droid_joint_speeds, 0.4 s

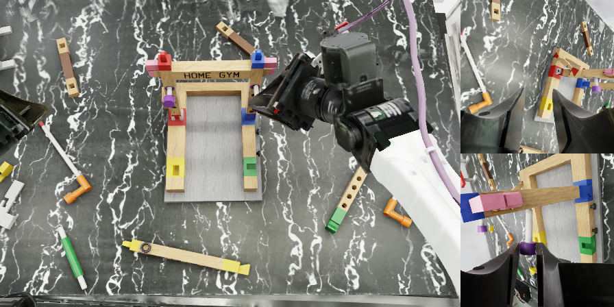R joints 22 92 72 -23 -17 51, 375 -77 196, 55 52 -65, -15 -71 -69, 18. L joints 5 60 55 -30 9 -40, 318 279 238, 82 -9 -57, 33 -74 59, 29. Camera 61 -27 803, 34 0 -94, 4 -100 2

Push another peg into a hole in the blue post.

[-0.01, 0.00, 0.00, 0.00, -0.01, -0.01, 0.96, 0.00, 0.00, 0.00, 0.00, 0.00, 0.00, 0.68]
